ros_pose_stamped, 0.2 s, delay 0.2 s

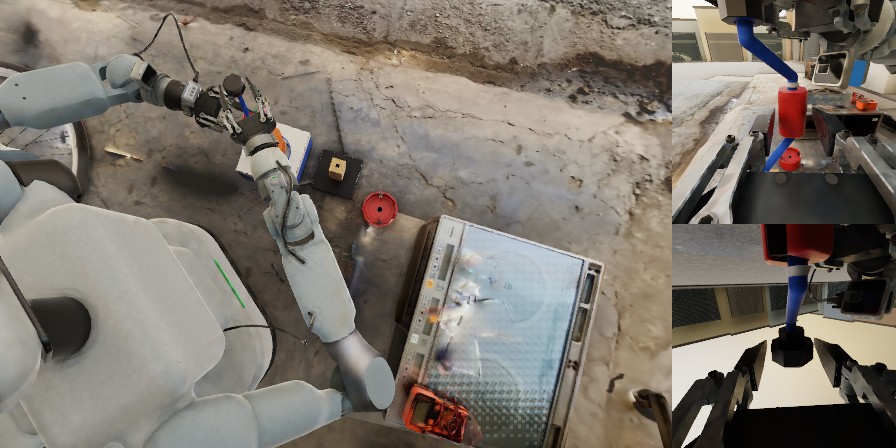R 350 286 547, 18 98 0, -98 18 1, 53. L 335 245 454, 58 -82 0, -82 -58 0, 41. Camera 319 -126 1253, 6 9 -99, 83 -56 0
right_pose: {position: {x: 0.3495, y: 0.2861, z: 0.5466}, orientation: {x: -0.452, y: 0.543, z: 0.455, w: 0.541}}
right_gripper: {position: 0.0530}
left_pose: {position: {x: 0.3346, y: 0.2448, z: 0.4544}, orientation: {x: 0.628, y: -0.325, z: 0.627, w: 0.326}}
left_gripper: {position: 0.0407}

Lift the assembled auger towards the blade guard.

right_pose: {position: {x: 0.3464, y: 0.2761, z: 0.5485}, orientation: {x: -0.452, y: 0.542, z: 0.456, w: 0.542}}
right_gripper: {position: 0.0547}
left_pose: {position: {x: 0.3264, y: 0.2568, z: 0.4584}, orientation: {x: 0.625, y: -0.324, z: 0.630, w: 0.327}}
left_gripper: {position: 0.0410}
